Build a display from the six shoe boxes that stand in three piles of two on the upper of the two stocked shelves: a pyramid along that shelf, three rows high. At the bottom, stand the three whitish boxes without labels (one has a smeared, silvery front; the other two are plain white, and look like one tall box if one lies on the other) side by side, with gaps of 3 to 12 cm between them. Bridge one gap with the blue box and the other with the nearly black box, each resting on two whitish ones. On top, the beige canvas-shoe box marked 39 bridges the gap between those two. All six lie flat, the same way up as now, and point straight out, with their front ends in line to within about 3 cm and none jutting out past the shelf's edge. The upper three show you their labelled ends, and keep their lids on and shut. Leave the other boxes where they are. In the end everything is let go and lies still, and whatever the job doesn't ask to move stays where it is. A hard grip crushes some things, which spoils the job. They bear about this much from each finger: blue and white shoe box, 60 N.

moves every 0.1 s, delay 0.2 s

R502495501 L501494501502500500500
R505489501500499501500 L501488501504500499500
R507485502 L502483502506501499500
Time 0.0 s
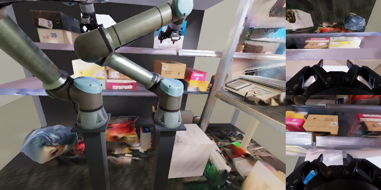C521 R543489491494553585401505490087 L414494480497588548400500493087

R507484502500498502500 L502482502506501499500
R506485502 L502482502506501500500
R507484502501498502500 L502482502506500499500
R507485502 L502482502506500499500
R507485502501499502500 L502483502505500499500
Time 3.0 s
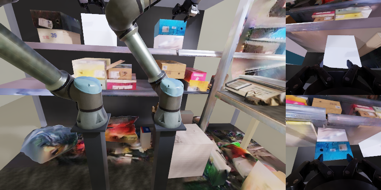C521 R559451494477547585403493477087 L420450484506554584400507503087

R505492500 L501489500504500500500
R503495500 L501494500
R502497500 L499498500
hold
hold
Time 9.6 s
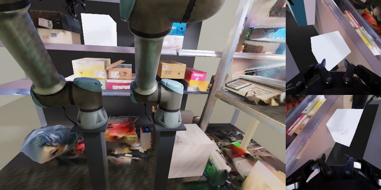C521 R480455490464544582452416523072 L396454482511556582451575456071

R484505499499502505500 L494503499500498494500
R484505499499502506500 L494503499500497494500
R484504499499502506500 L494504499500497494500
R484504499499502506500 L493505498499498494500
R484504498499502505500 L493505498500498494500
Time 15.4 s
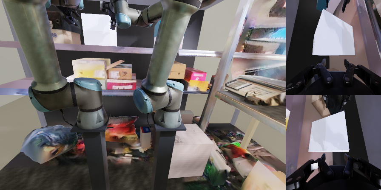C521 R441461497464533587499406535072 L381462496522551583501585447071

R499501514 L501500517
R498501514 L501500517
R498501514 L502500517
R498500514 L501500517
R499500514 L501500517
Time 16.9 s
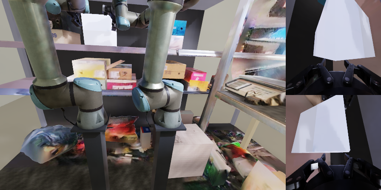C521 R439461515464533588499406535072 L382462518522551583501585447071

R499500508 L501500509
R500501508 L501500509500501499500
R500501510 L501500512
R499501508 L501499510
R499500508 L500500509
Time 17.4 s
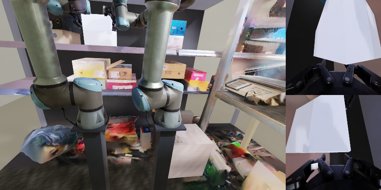C521 R439461519465533588499406535072 L382462523522551583502585447071

R499501507 L501500508
R500500506 L501500508
R500501505 L501499507
R500500505 L500500506
R500501505 L500500506
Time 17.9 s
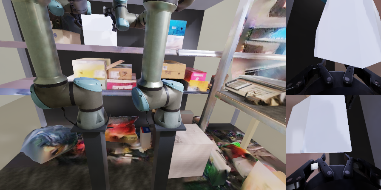C521 R438461522465533588499406535072 L382462527523551583502585447071

R500500505 L501500505
R500501504 L501500505
R498501503 L502500503
R497501501 L503500502
R497501501 L504500501
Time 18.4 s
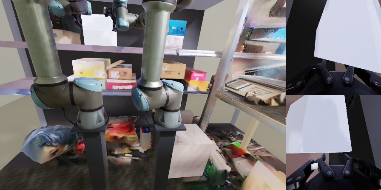C521 R438461524465533588499406535072 L382462529523551583502585447071

R497500500 L504500500
R497500500 L504500500
R497500500 L504499500500501500500
R497501500 L503500500
R497502500 L503500500
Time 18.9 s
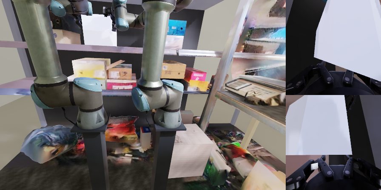C521 R437461524465533588499406535072 L383462529523551583502585447071

R497502499 L504500500
R496502499 L504500500
R496501499 L505500500
R496501499 L504499500
R497500499 L504498500
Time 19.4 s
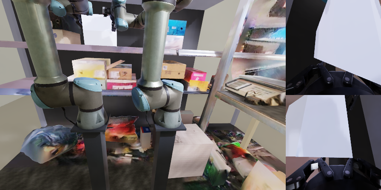C521 R437461524465533588499406535072 L384462530523551583501585447071

R497500499 L504498500
R497501499 L504498500
R497501499 L504499500
R497501499 L503499500
R497501499 L503499500
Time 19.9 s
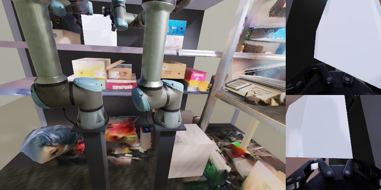C521 R436461524466533588499406535072 L384462529523552583502585447071

R497501499 L504499500
R497501499 L504499500
R497501499 L504499500
R497501499 L504499500
R497501499 L504499500
R497501499 L504499499
R497501499 L504499499
R497501499 L504499500
R497501499 L503499500
R497501499 L504498500
R496501498500498500500 L505498500500502500500
R496500498 L505497500
R496499498 L505496500
R497493498 L505491500501502499500
R497487498 L505485500
R497483498 L505481500
R497489498 L504487500
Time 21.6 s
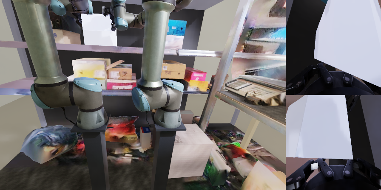C521 R436460524465533588499406535072 L384461529523552582501585447071

R497496498 L504493500
R497500498 L504498500
R497500498 L505498500
R497500498 L505498500
R497500498 L505498500
R497500498 L505498500
R497500498 L505498500
R497500498 L505498500
R497500498 L505498500
R497500498 L505498500
R497500498 L505498500
R497500498 L505498500
R497500498 L505498500
R503500499 L511498501
R509500499 L517498501
R514500500 L521498501
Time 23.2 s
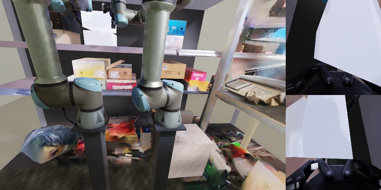C521 R436456524465533588499406535072 L384457529524551582501585447071

R514500499 L521497500
R514500500 L521497500
R514500499 L522497500
R514500500 L521498501
R513500499 L520498501
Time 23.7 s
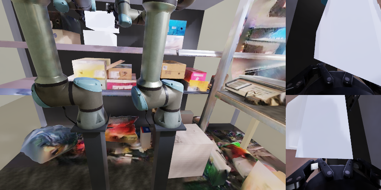C521 R443456525465533588499406535072 L391457530524551582501585447071

R512501500500499499500 L520498501
R513501500 L520498500
R514501500 L521499500
R514501499 L522499500
R514501499 L521498500
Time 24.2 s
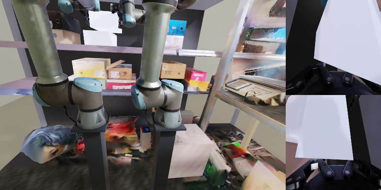C521 R450456526465533588498406534072 L398456530524551582501585447071

R514500500 L521498500
R513500500 L521498500
R512501500 L520499501501501499500
R512500499 L520498501
R513500499500500500500 L521498500
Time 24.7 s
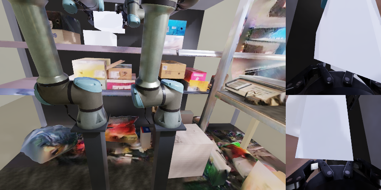C521 R458456526465533588498406535072 L406456531524551583501585447071

R514499500 L522497500
R514500500 L521497500
R513499500 L521497501
R513499499 L521498500500500500500
R513499500 L521498500
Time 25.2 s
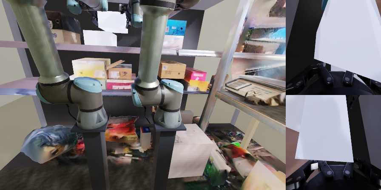C521 R465455527466533588498406534072 L413456531524551583502585447071

R512499499 L520498500
R512500499 L520499500
R513500499 L520499500
R514500500 L521499500
R513500500500499499500 L521499500
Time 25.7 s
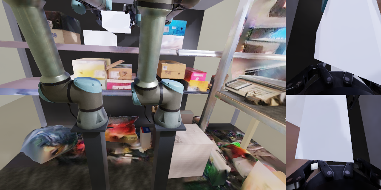C521 R472455528467533588498406535072 L420455532523551583502585447071

R513500500 L521499500500500500500
R513500499 L521499500
R514500499 L521499500
R513501499 L521500500
R513502500 L520501500
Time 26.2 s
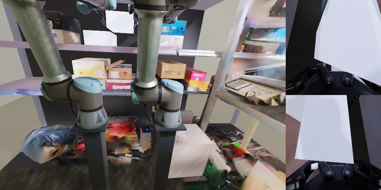C521 R480455528467533588498406535072 L428455532522551583502585447071

R512504500500500500500 L520502500500500500500
R512505500 L520504499
R513505500 L521504499
R512504500 L520504499
R510506499 L518506500
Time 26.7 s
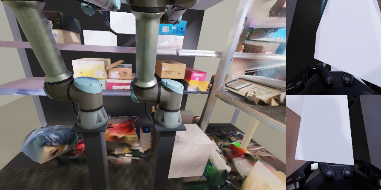C521 R487456529468534589498406535072 L435456533521551583502585447071

R509508499 L517508500
R509511499500499499500 L517511500
R509510499 L518510499500501498500
R509511499 L517510499
R508510499 L517509499
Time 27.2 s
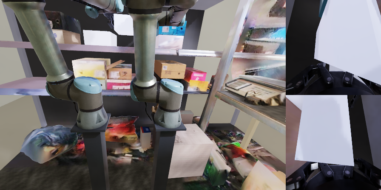C521 R493459530468534589497406535072 L441460533521551583502585447071

R507511499 L515511500501502499500
R505512499 L514512499
R505514499 L513513499
R505515500 L514513499
R505514499 L513513499
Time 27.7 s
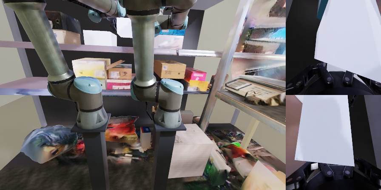C521 R498465530468534589497406535072 L446466533522551583504585447071

R505514499 L513513499500502499500
R505514499 L513514499
R504513499 L513513500
R504514499 L513514500
R504514499 L512513500
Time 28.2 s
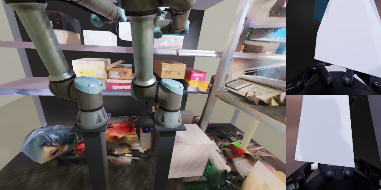C521 R502471530468534589497406535072 L449472533523551583504585447071

R504514500 L511513499
R503513500 L511512499
R502512500 L510511499
R502510499 L510510500
R501509499 L509509500
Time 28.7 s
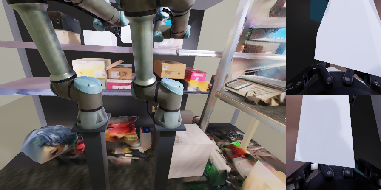C521 R505477531468534589497406535072 L453477533523551583504585447071

R501509499 L509509499
R500508500 L508508499
R500507500 L508507499
R499506499 L507505500
R499506499 L507505499
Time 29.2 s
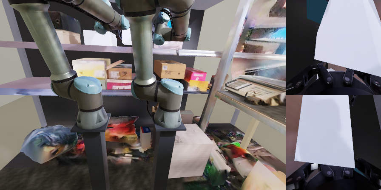C521 R507481531468534589497406535072 L455481533523551583504585447071

R499505499 L507505499
R499504499 L506504499
R498504499 L506504499
R497504499 L505504499
R497504499 L505504499
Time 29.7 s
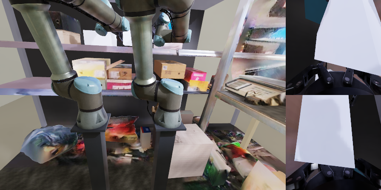C521 R508483531468534589497406535072 L456483533523551583504585447071

R497504499 L504503499500500499500
R497504499 L504503500
R497503499 L504503499
R497503499 L505502499
R497503499 L505502499
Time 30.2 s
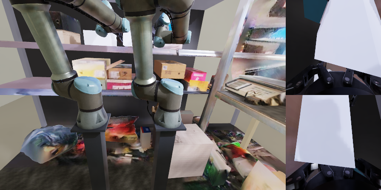C521 R508484531468534589497406535072 L456485533523551583504585447071

R497504499 L504502499
R497504499 L504502499
R497504499 L504503499
R497503499 L504502499
R497503499 L504503499
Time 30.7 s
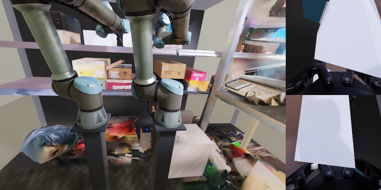C521 R508486531468534589497406535072 L456486533523551583504585447071

R497503499 L504502499
R497503499 L504502500
R497502499 L504501500
R497501499 L504500499
R496501499 L504500499
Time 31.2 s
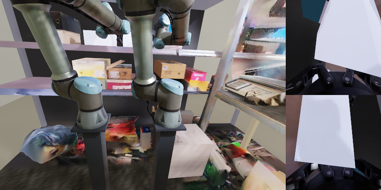C521 R508487531468534589497406535072 L456487533523551583505585447071

R496501499 L504500499
R497501499 L504500499
R497501499 L504500499
R497501499 L504500499
R496501499 L504499499
R496501499 L504499499
R496501499 L504500499
R497501499 L504500499
R497501499 L504499499
R497501499 L504499499
R498503499500499500500 L502501499
R500504499 L501502499500500501500
R505504500500500500500 L495502499500499501500
R511504501 L490502499500497502500
R510503496 L491501493
R505503490498500500500 L496501487499498500500
R501501485 L502500482
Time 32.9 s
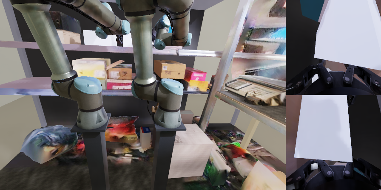C521 R510487531468534589497406534072 L454488533521551584504585447071

R501500486497500500500 L502500482498500500500
R502501486 L502501483
R501501486497500500500 L501501483498500500500
R501501485 L502501483
R501501486498500499500 L502500484
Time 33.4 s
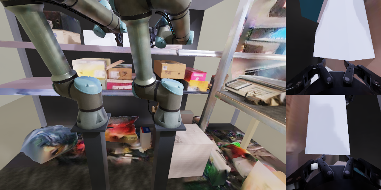C521 R511488525468536588497407537072 L454488526520553583505584446071

R501501486498500499500 L502500484499500500500
R501501487 L502501484
R501501486498500500500 L502501483498500500500
R501502486498500500500 L502501483
R501502485 L501500482498500500500
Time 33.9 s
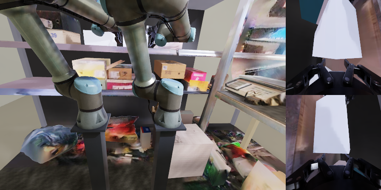C521 R512488519469539587496408540072 L454488519520554582505583444071

R501502486498500500500 L501501482
R502501486498500500500 L502501483498501500500
R501501487497500500500 L502501485
R501500487 L502500484498501499500
R501500487498500500500 L502501483
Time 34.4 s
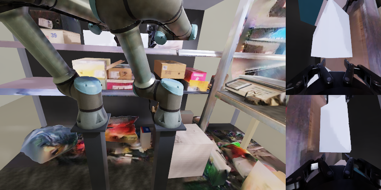C521 R512488513469542585496410543072 L455488511520556580505581442071

R502500486 L502501483
R501501486498500500500 L502501483499500500500
R501501486498500499500 L501500483
R501501486 L501501483498501500500
R501500486498500499500 L502501483
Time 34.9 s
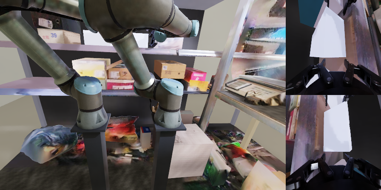C521 R513488507469544584496411546072 L456488504521557579505580441071

R501500487 L502501484498501499500
R501500487 L502501484
R501499487499501500500 L501501484
R501500487 L502501483499500500500
R501501488498501499500 L502500484
